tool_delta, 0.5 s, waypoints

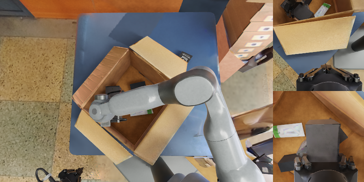R -126 970 112, 2 98 20, -100 3 -4, 71. L -227 793 -182, 16 96 21, 68 4 -73, 0. Camera 1138, 0 98 18, 100 0 0

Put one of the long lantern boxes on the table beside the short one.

R493494447497498501459 L500500500500500500500
